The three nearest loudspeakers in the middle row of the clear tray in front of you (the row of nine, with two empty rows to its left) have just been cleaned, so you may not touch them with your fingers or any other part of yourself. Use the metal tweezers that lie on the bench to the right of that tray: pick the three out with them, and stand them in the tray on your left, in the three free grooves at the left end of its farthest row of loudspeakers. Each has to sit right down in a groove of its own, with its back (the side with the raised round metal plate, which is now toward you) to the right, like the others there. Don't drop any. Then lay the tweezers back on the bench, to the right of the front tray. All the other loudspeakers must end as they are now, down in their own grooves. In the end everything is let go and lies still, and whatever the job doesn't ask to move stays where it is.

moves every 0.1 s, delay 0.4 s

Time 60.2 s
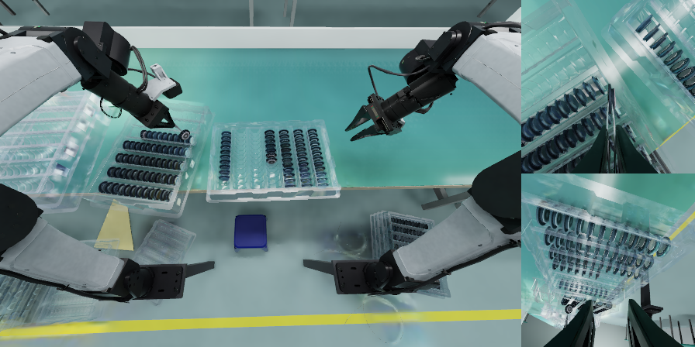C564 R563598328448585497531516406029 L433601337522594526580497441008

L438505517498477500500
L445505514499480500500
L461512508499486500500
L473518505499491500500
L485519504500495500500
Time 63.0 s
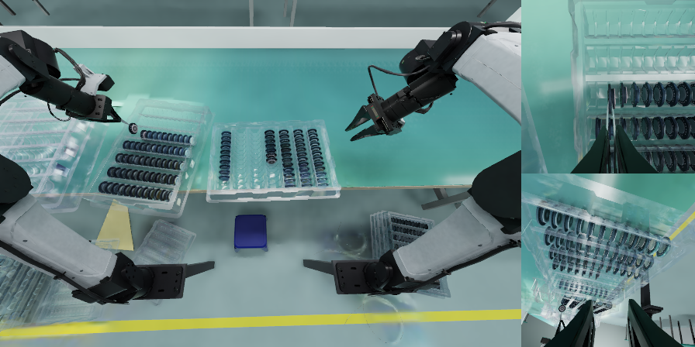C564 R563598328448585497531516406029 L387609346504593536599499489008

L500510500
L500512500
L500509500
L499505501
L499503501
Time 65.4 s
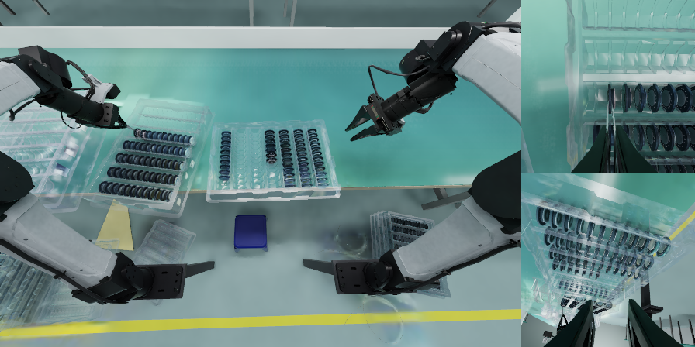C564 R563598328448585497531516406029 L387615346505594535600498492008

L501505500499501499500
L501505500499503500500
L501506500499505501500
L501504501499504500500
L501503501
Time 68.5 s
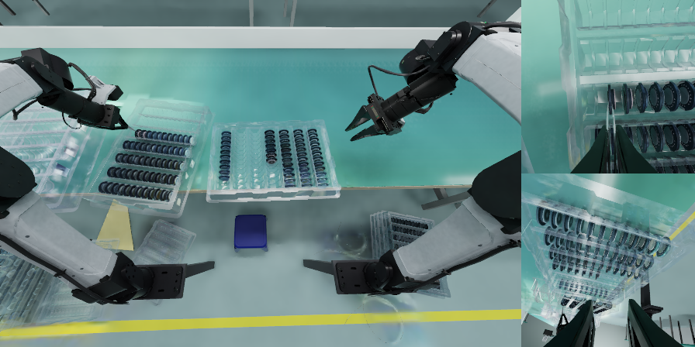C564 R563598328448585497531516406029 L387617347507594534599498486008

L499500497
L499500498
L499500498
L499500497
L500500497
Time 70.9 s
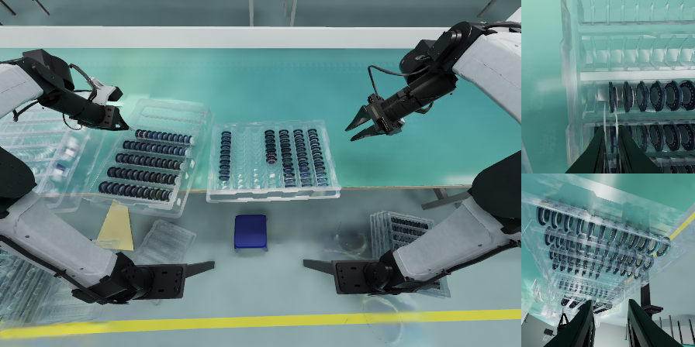C564 R563598328448585497531516406029 L387617346506594533599498488012

L500498502
L500492502
L500485502
L510471500502503501500
L520460499502507501500
L547465493502516500500
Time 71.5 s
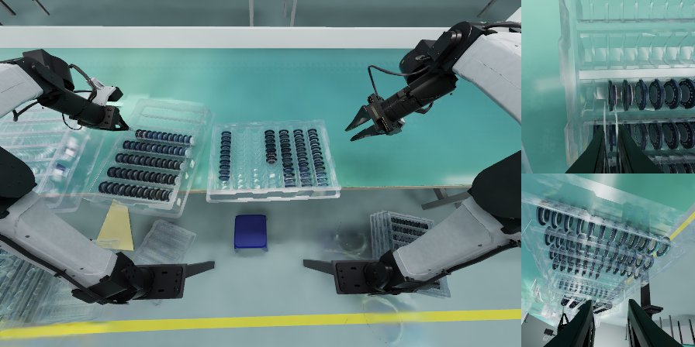C564 R563598328448585497531516406029 L387617345507594532599497488012

L568470488503523500500
L584475483504528500500
L588479481504530499500
L585481484505530499500
L582484484505529499500
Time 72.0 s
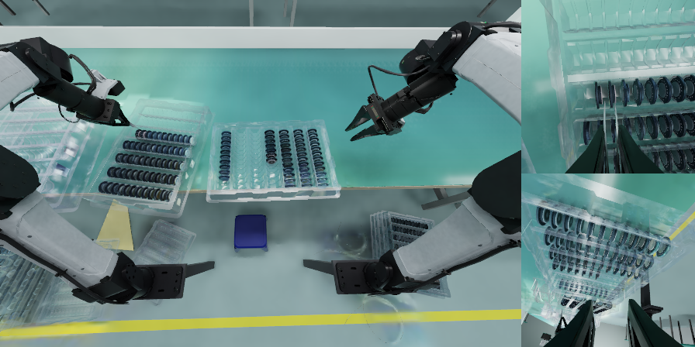C564 R563598328448585497531516406029 L397611345510595530597497477012

L581485483504529499500
L582485482504529499500
L582484482505529498500
L581483482505529497500
L581482484505529497500
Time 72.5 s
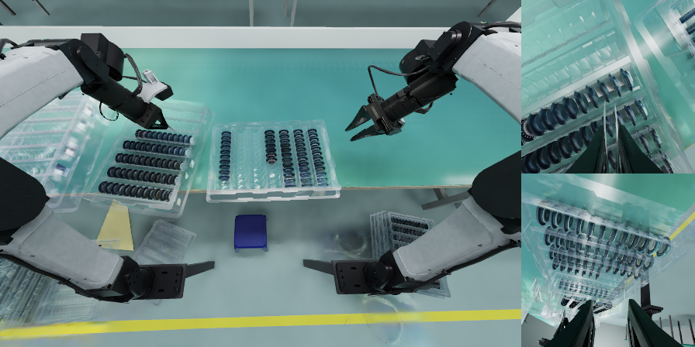C564 R563598328448585497531516406029 L433608340521595523580496440012

L581481486505528497500
L582486487503529497500
L581495484500529498500
L576498483499527499500
L571497482499526499500
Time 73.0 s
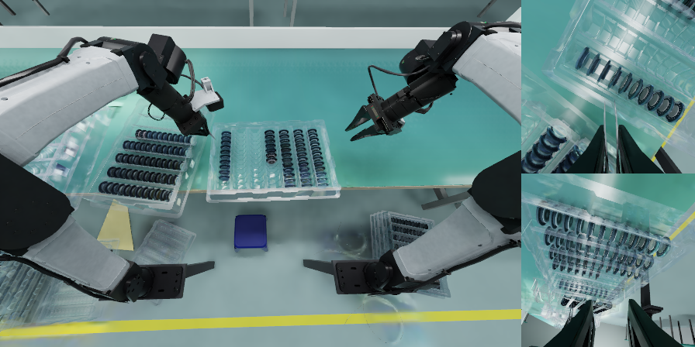C564 R563598328448585497531516406029 L467604334530594516550499414012

L557500483499521499500
L545505485499518499500
L526515486498511499500
L514522490499506499500
L506521494
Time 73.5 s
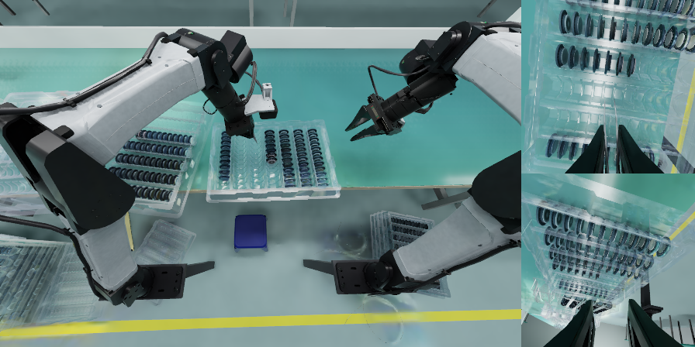C564 R563598328448585497531516406029 L500603330535593506516500401012

L506515497
L507501502503501496500
L508493503504501495500
L506491502503501496500
L505491500502501497500
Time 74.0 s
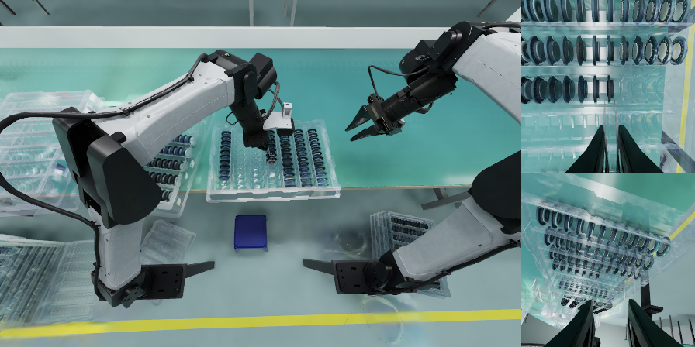C564 R563598328448585497531516406029 L505613325533595498507495400012

L505491499502501497500
L504491499502501497500
L504491499502501497500
L503492499502501497500
L501493499
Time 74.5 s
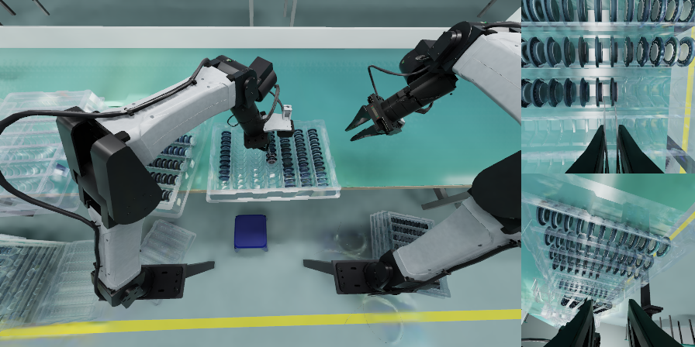C564 R563598328448585497531516406029 L506614326534594500507497400012

L501493499
L501493500
L500495500
hold
hold
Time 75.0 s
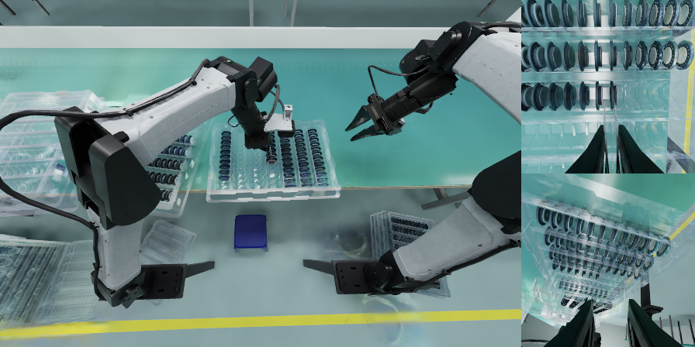C564 R563598328448585497531516406029 L507613326536593500506498400012

hold
hold
hold
hold
L500505499
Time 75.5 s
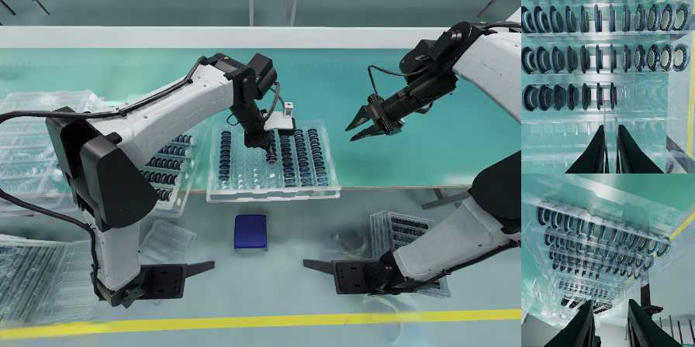C564 R563598328448585497531516406029 L507612326537593501506499400012

L500507498
L500508498
L502505499
L502502501
L502502501
L502504501
L501504501
L502502502
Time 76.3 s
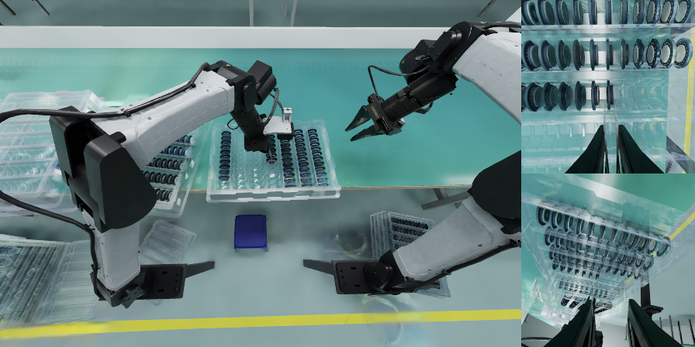C564 R563598328448585497531516406029 L507615325536593500506498400012

L502499502
L501498502
L501498501
L501498501
L501499501
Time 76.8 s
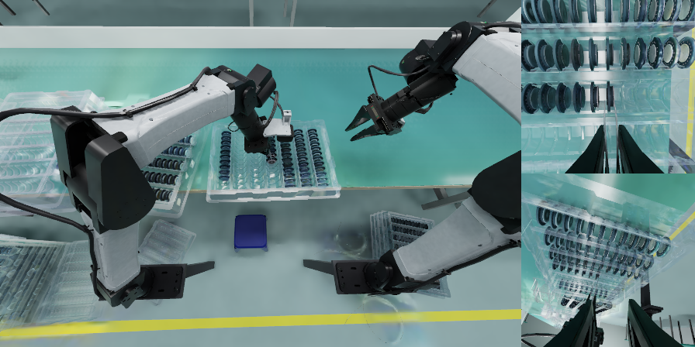C564 R563598328448585497531516406029 L507617325536593501506498400012

hold
hold
L500499501500499500495
L500499501500499500495
hold
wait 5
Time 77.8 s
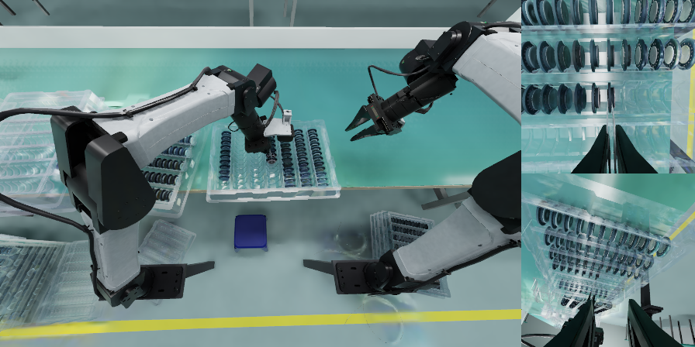C564 R563598328448585497531516406029 L507616325536593501506499400008

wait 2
L500492501
L500486501
L500470500
L498459500
L477462502499493501500
L455475503496487503500
L431497504493480505500
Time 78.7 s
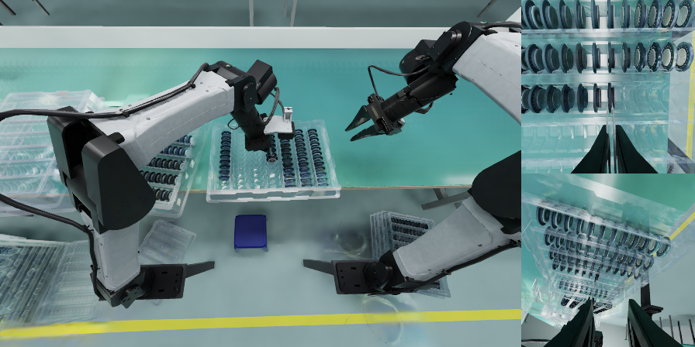C564 R563598328448585497531516406029 L507612326537593502507500400008

L417504510494475504500
L415507513496473503500
L420505517499473502500
L425504520500473501500
L425505520500473501500
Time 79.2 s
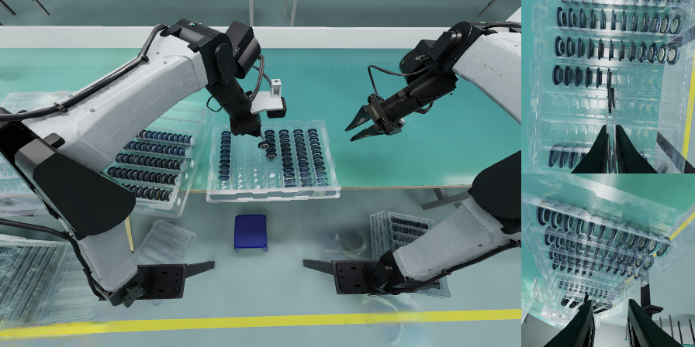C564 R563598328448585497531516406029 L492598328537593508523499403008

L423507519500473501500
L422507517500473502500
L422507516500474502500
L423506516499474502500
L422507515499474501500
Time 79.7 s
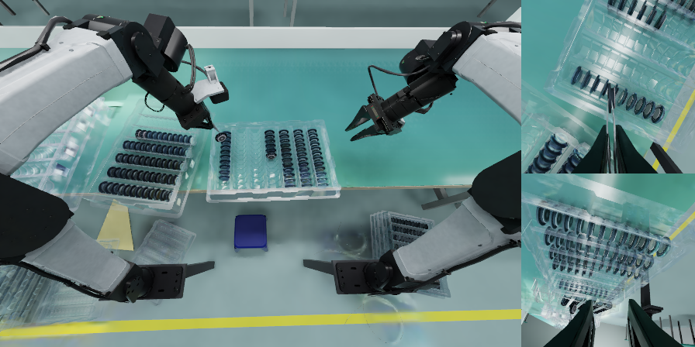C564 R563598328448585497531516406029 L459597334532593520557498418008

L422507515499474501500
L421507517499474501500
L422507519499474501500
L423511520497474501500
L424518517495474500500
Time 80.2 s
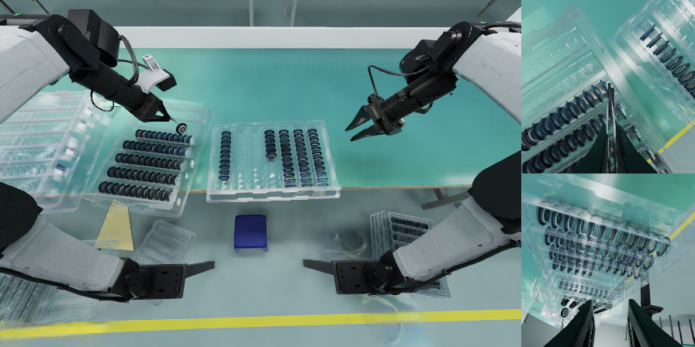C564 R563598328448585497531516406029 L428597339522593530583498444008

L432521513494477500500
L440523509494480499500
L457530504494486499500
L470536501494491499500
L482538499494495500500
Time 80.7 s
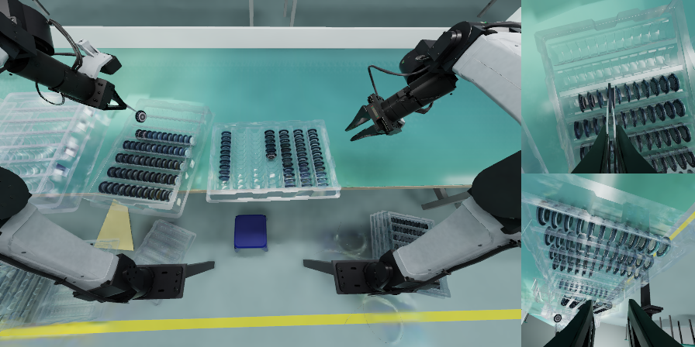C564 R563598328448585497531516406029 L397593347510591540597501475008

L487539500495497500500
L491535500495498500500
L491528500496498500500
L491523501496499500500
L492522500496499500500
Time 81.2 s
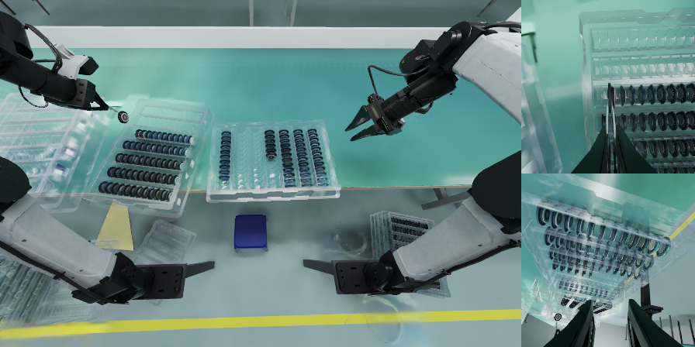C564 R563598328448585497531516406029 L386598347506592539599500487007

L493523500496499500500
L493523500496499500500
L494522499496499500500
L496516499496499500500
L498507499
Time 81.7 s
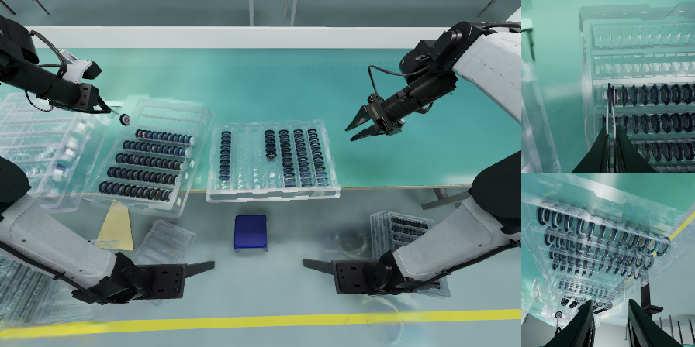C564 R563598328448585497531516406029 L386600347505592539599500487007

hold
L500496500
L501496500
L501496500
L501496500
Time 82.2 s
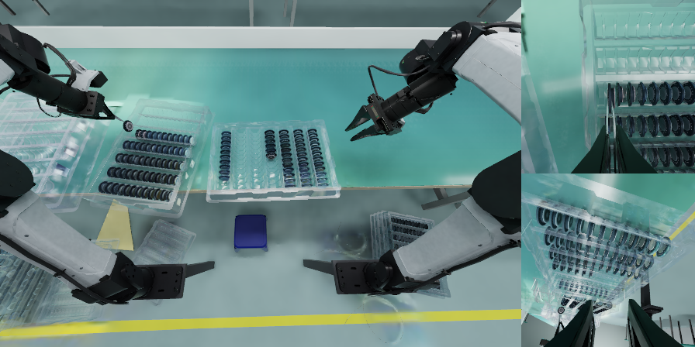C564 R563598328448585497531516406029 L384606347505594535599499488007

L501496500
L501496500
L501496500
L501497500
L501497500
L497503501
L494508501
L495509501
L495514500
L497518499
L498518499
L498513500
L498512501
L498513501
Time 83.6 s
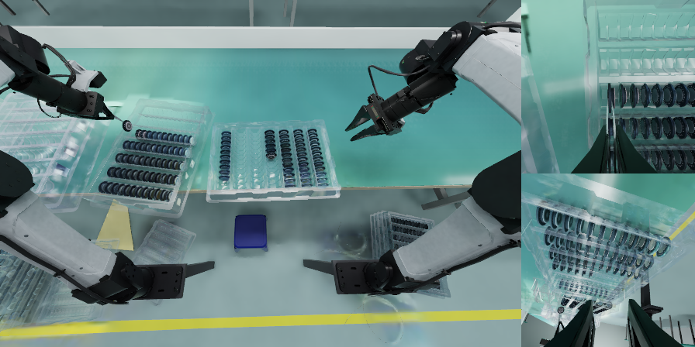C564 R563598328448585497531516406029 L383608347505593535599499489007

L499515500
L499515499
L499513499
L499509499
L498507500
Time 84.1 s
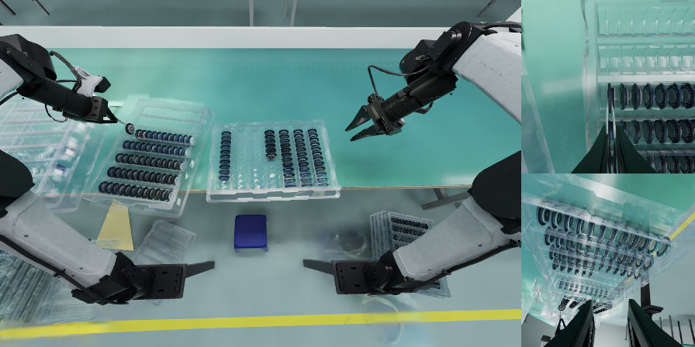C564 R563598328448585497531516406029 L383611347504593536599500489007

L498506500
L499506499
L499506499
L499506499
L499505500
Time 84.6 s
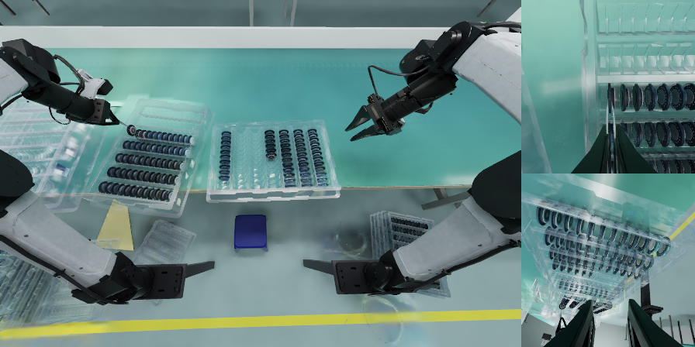C564 R563598328448585497531516406029 L383612347504593536599500489007

L500503500
L501503500
L501503499
L502503499
L501503500
L501502500
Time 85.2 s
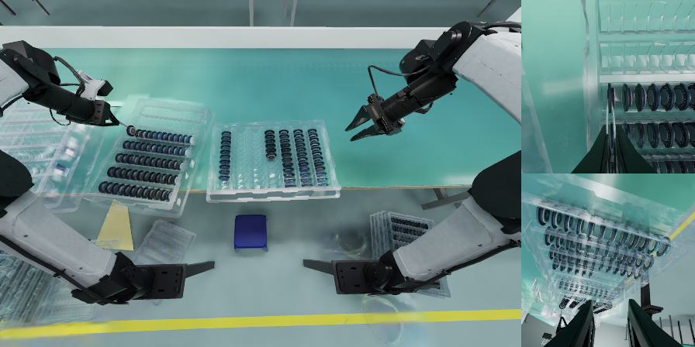C564 R563598328448585497531516406029 L382613347504593536599500489007

hold
hold
hold
hold
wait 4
L500502500500501500500
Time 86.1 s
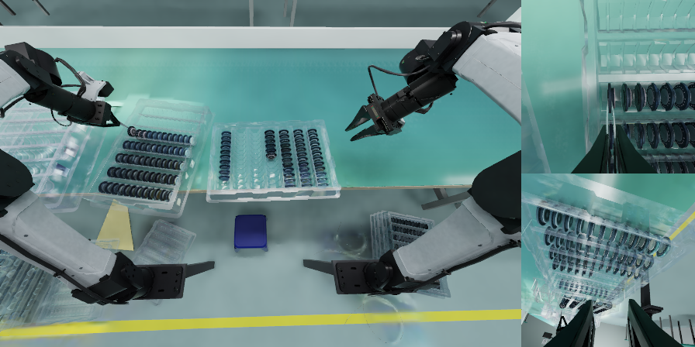C564 R563598328448585497531516406029 L382614347505593536599499488007

L500505500499501499500
L500506500
L500507499
L500504499
L500503500499501500500
L500502500
L500503499499500500500
hold
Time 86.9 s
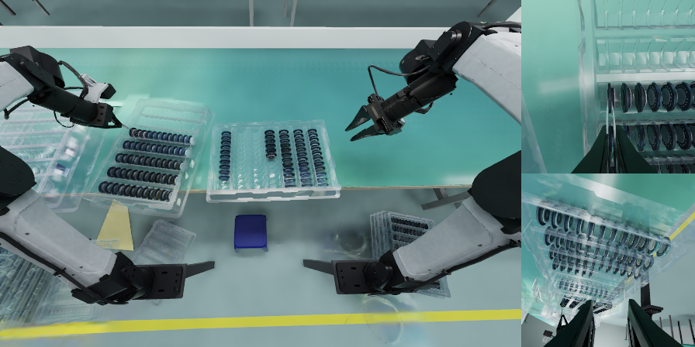C564 R563598328448585497531516406029 L383616347506594534599498488007

L500502499499499499500
L500501500
L500500500
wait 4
L500500499499499500506
L500500499500499500506
hold
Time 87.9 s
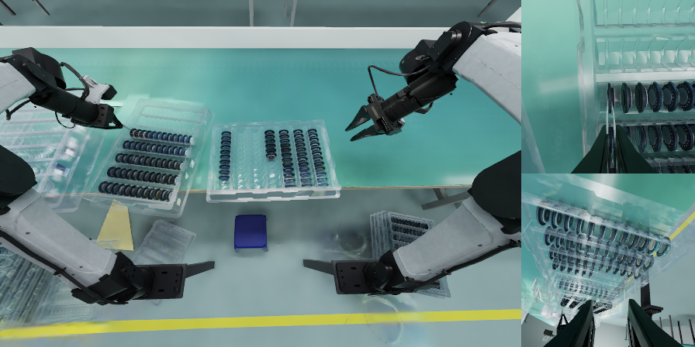C564 R563598328448585497531516406029 L383617347506594534599498488007

hold
hold
hold
hold
hold
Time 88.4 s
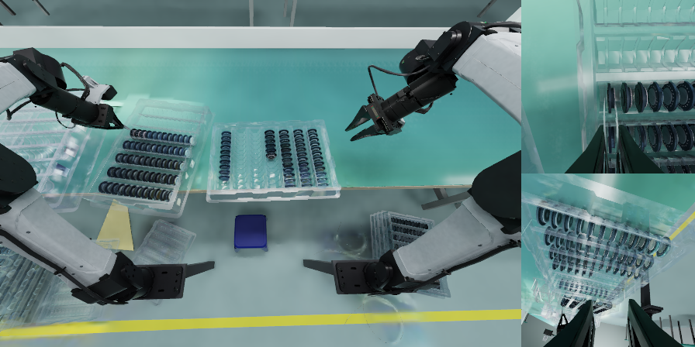C564 R563598328448585497531516406029 L383617347506594533599497488013

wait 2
L500497501
L500497501
L500496501
L500497501
L500496501
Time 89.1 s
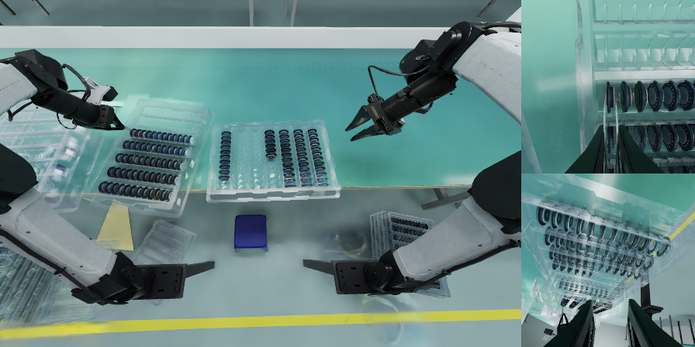C564 R563598328448585497531516406029 L383618346507594533599497488013

L500496501
L500496500
L499496500
L499497500
L499490500
L500484501
L501466500
L502450500
L523449495504505498500
L545457486506510495500
L571478478507515492495
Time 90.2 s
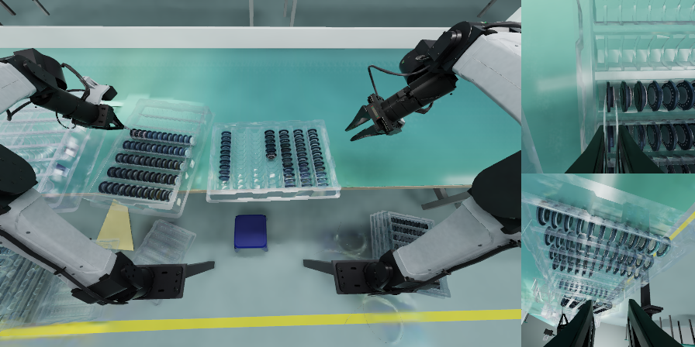C564 R563598328448585497531516406029 L383615347506594533599497489013

L586492480510519490495
L589501485513520489500
L586502492516520489500
L583499496518520489500
L583496498519519489500
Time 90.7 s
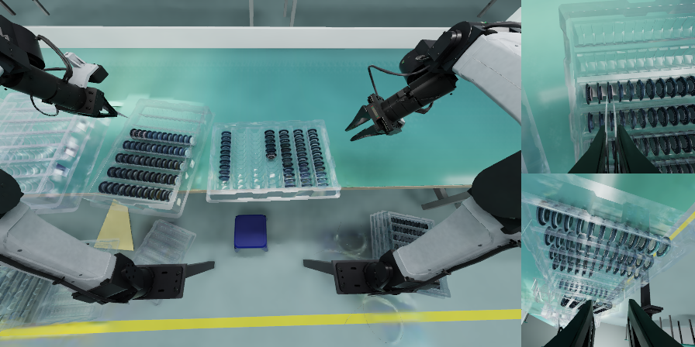C564 R563598328448585497531516406029 L399599341513591540597496477007

L584494497520519489500
L584494497520519488500
L584493496520519488500
L584492497520518488500
L585492496519518487500
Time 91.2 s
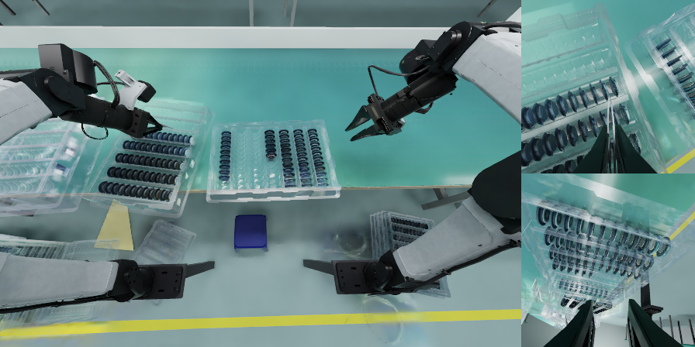C564 R563598328448585497531516406029 L434602333535581547587491451007

L585491496519518487500
L585490495519517487500
L585489495520517487500
L585491495519517487500
L584496496518516488500
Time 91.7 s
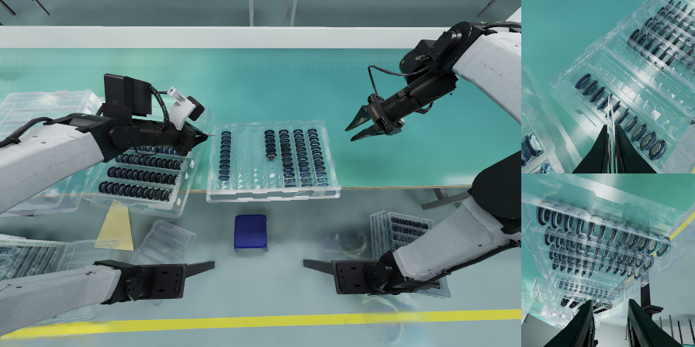C564 R563598328448585497531516406029 L468603327557566549569493428007

L583500495517516489500
L583501493518516489500
R495501499500500500505 L580498496518514489500
R490503497500500500505 L578493501518513488500
R483505495500500500509 L570491509516509489500
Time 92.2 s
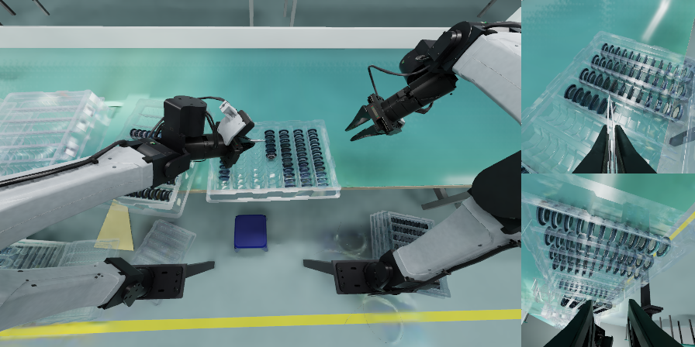C564 R563598328448585497531516406029 L503602320577548542547501412007

R476505493500500500507 L563494514514506491500
R478501495502501500507 L551501518510502494500
R483498498503501500500 L543508520507500496500
R491497500503502501500 L530510517505499498500
R496497502503502501500 L522510514503499499500
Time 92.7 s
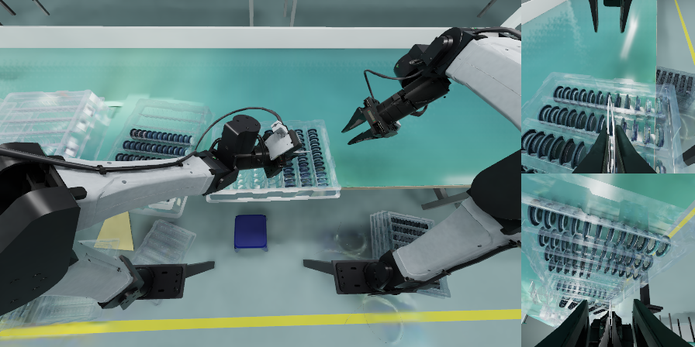C564 R560601326448585494532513406040 L532604316588535532530510405007

R497497501 L513508510503499499500
R497496501 L509506508
R497496500 L507508506
R497496499 L506509505
R498496499 L506509505
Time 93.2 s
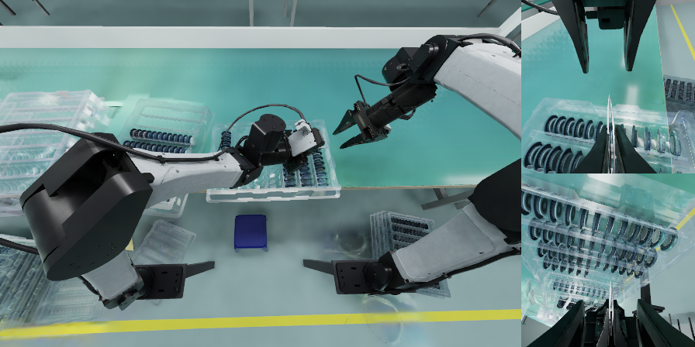C564 R556601325448585495531514406043 L542605320590531532529513405007

R498497500 L505507504
L503503502
L502497501
L501496501
L501498500
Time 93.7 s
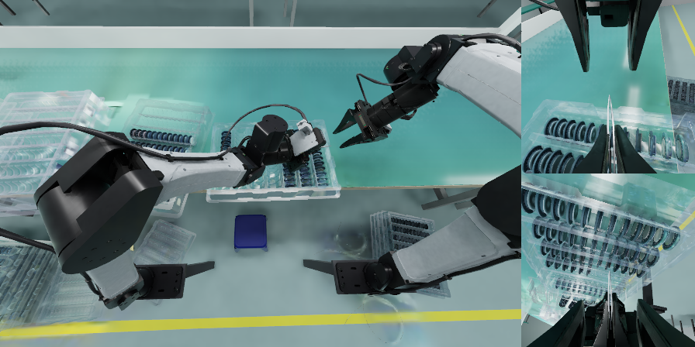C564 R556600325447585498530516406043 L544608322589531533530514406007

hold
hold
hold
R496507499
R492513499
